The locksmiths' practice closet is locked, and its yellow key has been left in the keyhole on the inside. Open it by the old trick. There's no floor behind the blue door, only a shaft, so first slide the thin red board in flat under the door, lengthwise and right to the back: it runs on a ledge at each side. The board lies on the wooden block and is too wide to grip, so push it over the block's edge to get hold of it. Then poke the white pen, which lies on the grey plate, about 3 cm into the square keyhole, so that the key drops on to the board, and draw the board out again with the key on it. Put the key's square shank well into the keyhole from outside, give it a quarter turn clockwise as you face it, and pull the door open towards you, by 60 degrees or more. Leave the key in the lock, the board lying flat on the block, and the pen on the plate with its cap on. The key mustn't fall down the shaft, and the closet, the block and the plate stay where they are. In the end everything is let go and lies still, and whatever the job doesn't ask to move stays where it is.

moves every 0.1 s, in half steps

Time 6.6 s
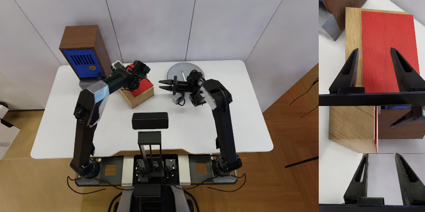C561 R497691389401504515497400505041 L452686394464567566579485559052

L503566495
L501544496
L501522498
L502510497
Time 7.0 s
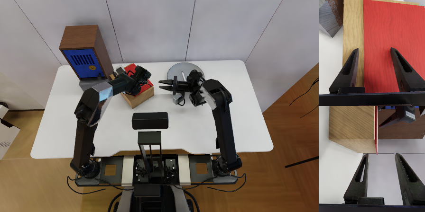C561 R497691389401504515497400505041 L452692394463566566579484559052

L509508501
L514508505
L522510511
L527510514
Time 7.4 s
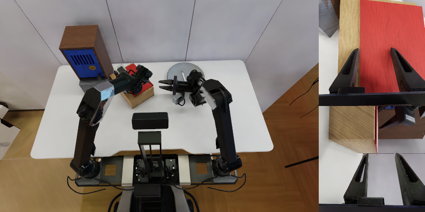C561 R497691389401504515497400504041 L454692396463566566579485560052

L528510515
L530510514
L526510511
L525510510
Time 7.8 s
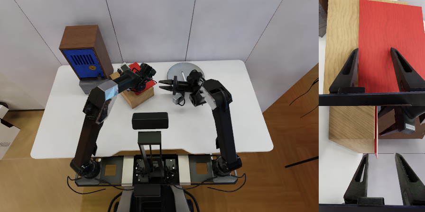C561 R497691389401504515497400504041 L457692398463566566579485560052

L517510504
L512510501
L508496499
L508482499
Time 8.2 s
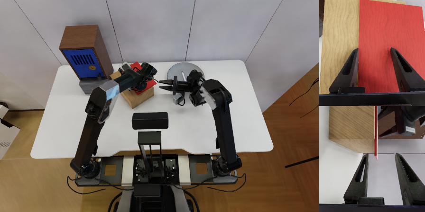C561 R497691389401504515497400504041 L458691399463566565579486560052

L493450490499508502500
L478426482497514500500
L445412461499524502500
L414408449502530501500
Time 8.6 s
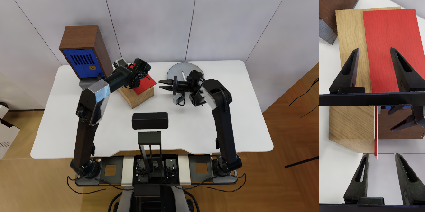C561 R497691389401504515497400504041 L453682395470568567588492548052

L394410435507532500500
L394406432513534499500
L394412428516536499500
L394414428520536499500
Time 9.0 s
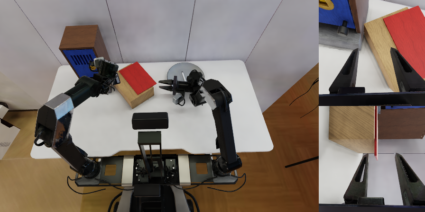C561 R497691389401504515497400504041 L434669383489565575598494520052

L391420423523534502500
L391426423525534503500
L398434426527528504500
L406440429528520505500
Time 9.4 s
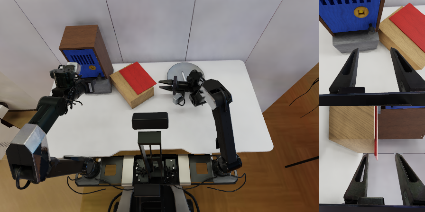C561 R497691389401504515497400504041 L417658370509555583600496491052

L432458447522512503500
L454470465515504503500
L477486484508500503500
L490496493
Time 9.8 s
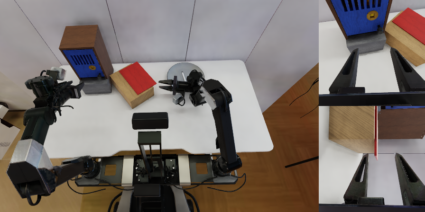C561 R497691389401504515497400504041 L409653364512547587599499487052

hold
hold
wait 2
R492500504
R483500510
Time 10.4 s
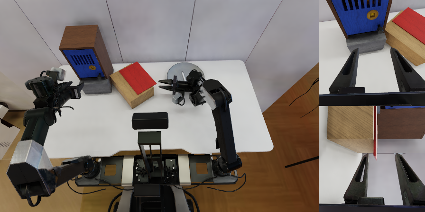C561 R496691390401504515497400504041 L409653364512547587599499487052

R465502515500502500500
R453506521498504499500
R458506514
R470504511
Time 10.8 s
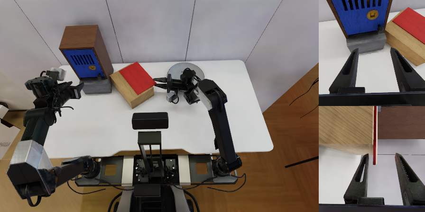C561 R489691393402504517496400504041 L409653364512547587599499487052

R485502507497502500460
R494502501497502500460
R498502499498500499474
R500502500498500499494
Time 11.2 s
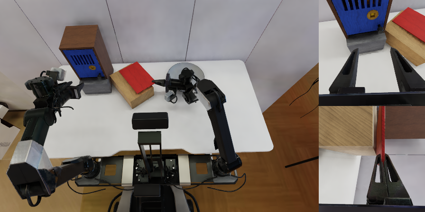C561 R487691394402504518496400504004 L409653364512547587599500487052

hold
hold
hold
R500488500
R500472500
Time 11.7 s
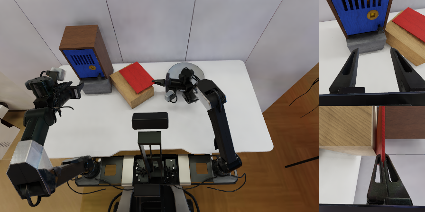C561 R487691394402505518496400506004 L409653364512547587599500487052

R474458489509498494496
R448446480521498488496
R453452428513508492496
R476464385502522501496
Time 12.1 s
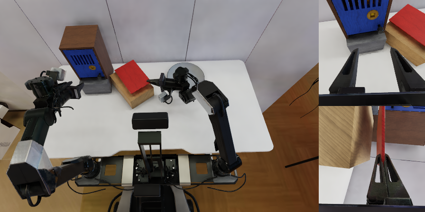C561 R481685390403511522489401499004 L409653364512547587599500487052

R480482358491524506496
R473488358487522508496
R445488370490518510496
R422486381494514513496
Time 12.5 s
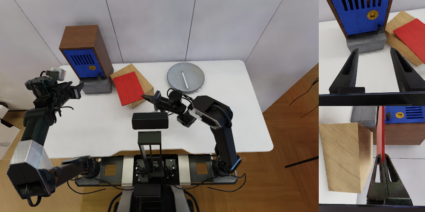C561 R473683363410508543495401510004 L409653364512547587599500487052

R397488400497508510496
R384492415499504509496
R372492431500504507496
R369496439504506505496
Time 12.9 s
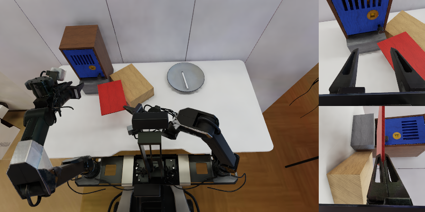C561 R455683350413506548499401512004 L409653364512547587599500487052

R368500451508510503496
R368506458510514503496
R380518483514524500496
R393528505516532499496
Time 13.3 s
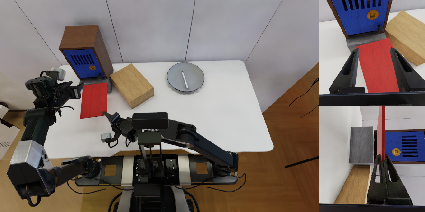C561 R431685344420503560500400505004 L409653364512547587599500487052

R433524521510522500496
R467512526503506502496
R493496520
R503492520
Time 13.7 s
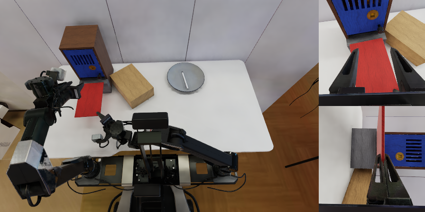C561 R421690346426502567498400501004 L409653364512547587599500487052

R504494512
R501496508
R501494508
R501494508
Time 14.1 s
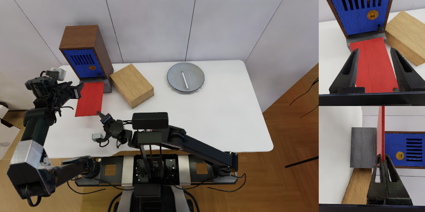C561 R422690347426502567498400501004 L409653364512547587599500487052

R501496506
R500496503
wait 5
R502494504500500503496
R503492510
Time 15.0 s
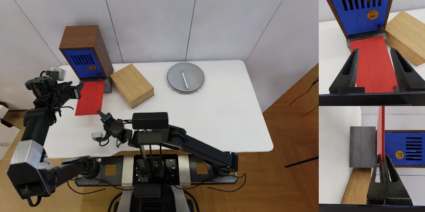C561 R422689348426501568500400501004 L409653364512547587599500487052

R503496517
R502502518
R501504520
R499508522
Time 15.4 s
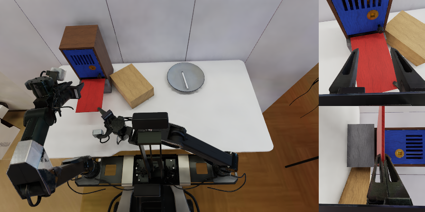C561 R422688352427500568501400500004 L409653364512547587599500487052

R499508522
R498506520
R499506519
R500506514
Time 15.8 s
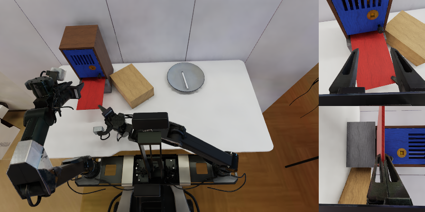C561 R422689355427500568501400500004 L409653364512547587599500487052

R500506507
R500504503
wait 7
R497502515
R496502529
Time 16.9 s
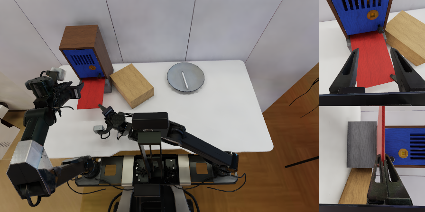C561 R422690357426501568500400501004 L409653364512547587599500487052

R497500559
R497502581
R497502598
R495502600
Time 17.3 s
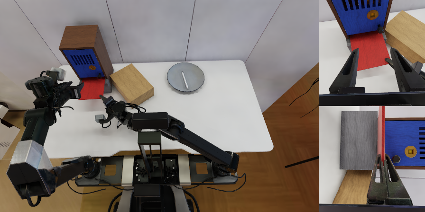C561 R421690370426501567500400501004 L409653364512547587599500487052

R494500589
R492500580
R494502557
R498498538
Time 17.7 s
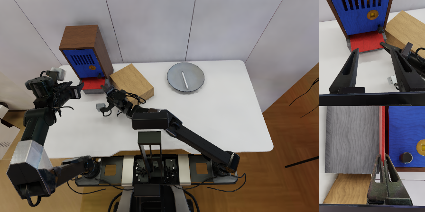C561 R419690386427500568500400501004 L409653364512547587599500487052

R497502515
hold
R500502503502500501529
R502500504502500501529
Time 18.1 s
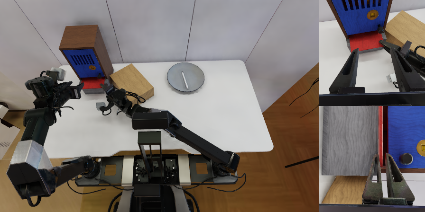C561 R419689388426499568501400500020 L409653364512547587599500487052

R500502503501500498520
R498504499
R498502496
R498504496
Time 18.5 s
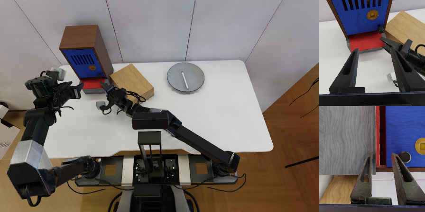C561 R419689388427499568502400500031 L409653364512547587599500487052

R500504497
R504504483
R511504471
R531488449493504503500
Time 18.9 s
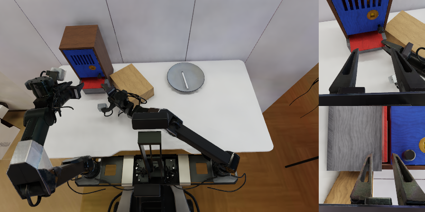C561 R422691385427500568500400501031 L409653364512547587599500487052

R549476431487508505500
R572446470466518517500
R589422519449528527500
R609430557449532527500
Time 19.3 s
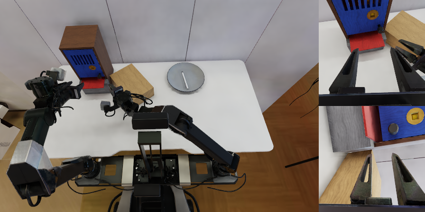C561 R435682382436511576516405527031 L409653364512547587599500487052

R620448573453532528500
R627488577457532523496
R625516576457528519500
R626526572459528520500
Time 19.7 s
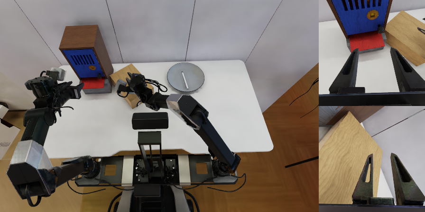C561 R458680396449526582540423550028 L409653364512547587599500487052

R627526570461530521500
R628526561461530524500
R632526556461532524500
R636526550461538524500
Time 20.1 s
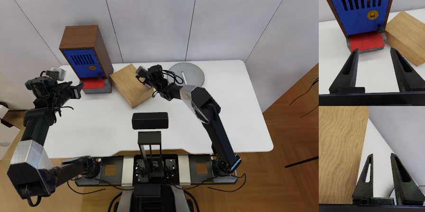C561 R483686408460542582563448557028 L409653364512547587599500487052

R638524544461540524500
R638524537464542526500
R639524535466544527500
R638530529466544527500
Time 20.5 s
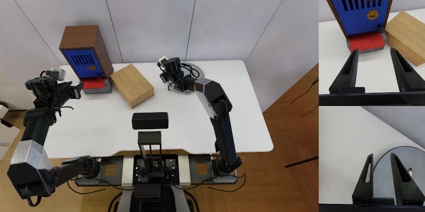C561 R509691415473556578586477546028 L409653364512547587599500487052

R638534527466544527500
R626540523471540524500
R613544521476536520500
R564544513487522511500
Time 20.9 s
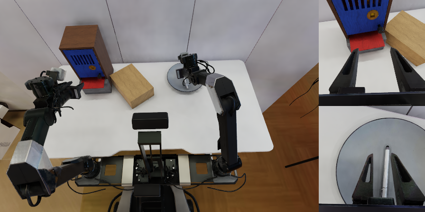C561 R531698420482566573597499524028 L409653364512547587599500487052

R526546509494508501500
R503532502
R502512501
hold
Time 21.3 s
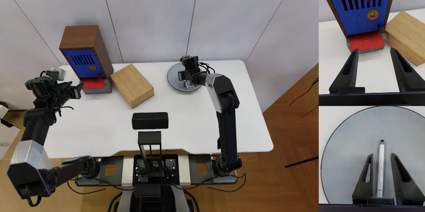C561 R533704420484568571597499523028 L409653364512547587599500487052

hold
hold
R500508503502504501500 L508502513500498493500
R500516507503506502500 L517504524503496485500
R501530508502508501500 L542508552505494469492
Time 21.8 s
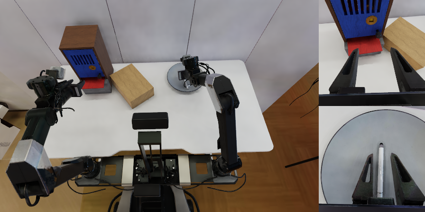C561 R533704422485566573598500520028 L411651367512543590599491490050

R501542508500506500500 L561518573505490455492
R498540503 L590526581504492442490
R497532500 L608532579503492433493
R497516500498502499472 L624532563503496431491
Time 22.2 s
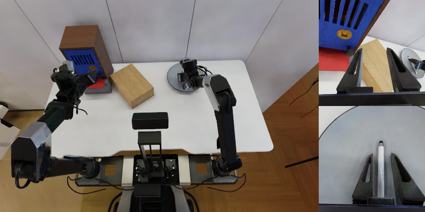C561 R533710423486566573598500518021 L427651381520528594585448497038

R497508500500502500472 L632534549501500430494
R497502500500500500486 L634534526498504430493
R498502499500500500493 L631534512496506429495
R498488499500500500493 L628534495494508429500
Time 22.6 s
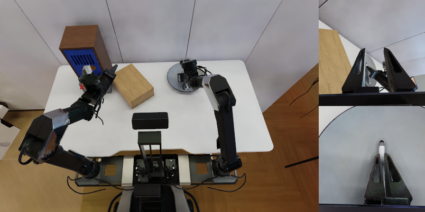C561 R533711423487566574598500518007 L450654386531511594544410496030

R497472498500500500493 L624534485493510431500
R474442499504504515493 L615532476491512437500
R452414503510508534493 L607532473490514444500
R420408499515510555493 L579526489493510468500
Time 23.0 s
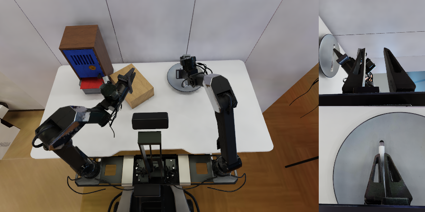C561 R529703422483565574598510514007 L469656382539499592502400498030

R400418493515512569493 L554524507495504494500
R393426481510508576493 L526514511
R396430470506504575493 L515506506
R405426462501500574493 L506506502
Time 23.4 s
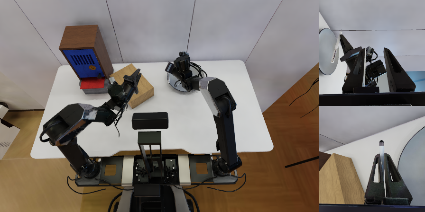C561 R508685419458540581576565507007 L475658383540499592499400499030

R403422453498494575493 L504506501
R411420446494490574493 L504506501
R412420440491486575493 L504506501
R425424437489484571493 L503504500
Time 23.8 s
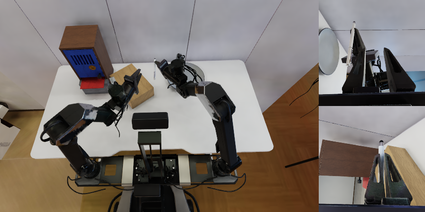C561 R490669410438515577529596504007 L475659383540500592500400500030

R433428433488482562493
R455450449492484543493
R471464465496488527493
R487486484496496512493
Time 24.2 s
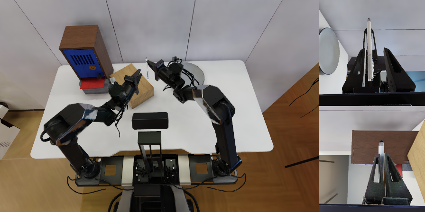C561 R483660402429501571502600500007 L475659383540500591500400500030

R493494493
R498498496
hold
hold
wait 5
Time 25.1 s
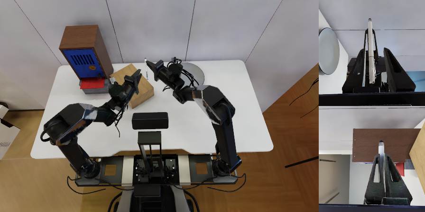C561 R482660400429501570500600500007 L475659383540500591500400500030

L514506508500504500500
L527514517498506499500
L538516522
L541512524
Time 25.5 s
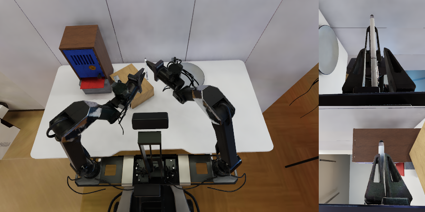C561 R482660400429501570500600500007 L480660386542500591499400500030

L528506515499502502470
L511506505499500502470
L502502501500500500484
L502500501500500500492
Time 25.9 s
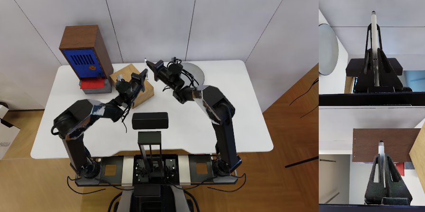C561 R482660400428501570500600499007 L483660387543501590499400501009

L500502500500500500492
L500500500500500500492
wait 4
R500500500500500500523
R500500500500500500523
R500500500500500500516
hold
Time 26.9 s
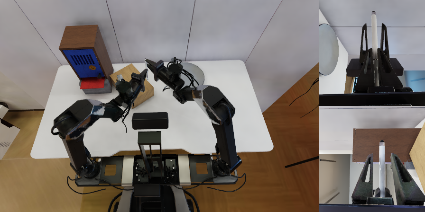C561 R482660400429500570500600500029 L483660387543501590499400501009

hold
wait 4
R510500497
R519500494
R540500489 L490502497501500508492
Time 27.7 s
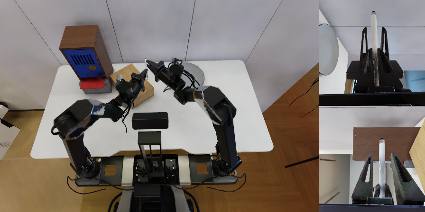C561 R483660399428500569500600500029 L483661387543501590500400501009

R558500484 L476504495500500517492
R554500489 L445506488499498539492
R539500493 L416500484502496556492
R521502498 L391494477502496563492
